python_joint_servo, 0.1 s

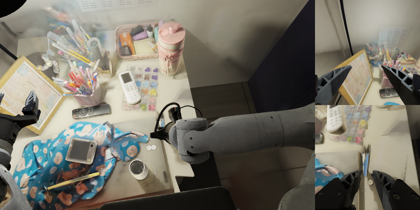R joints -32 -43 -11 -127 120 -4 -66, 297 -55 32, 37 17 -91, 2 -98 -18, 29. L joints 113 -83 -127 -136 -10 45 -31, 393 351 244, 94 -3 -34, -4 -100 0, 78. Camera 82 5 827, 37 -5 -93, -13 -99 0
right.servo_j([-0.559, -0.742, -0.191, -2.211, 2.089, -0.071, -1.158])
right.gripper.move(0.029)
left.servo_j([1.978, -1.453, -2.210, -2.377, -0.181, 0.786, -0.545])
left.gripper.move(0.078)

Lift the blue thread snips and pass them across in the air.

right.servo_j([-0.573, -0.767, -0.200, -2.163, 2.078, -0.068, -1.132])
right.gripper.move(0.028)
left.gripper.move(0.079)
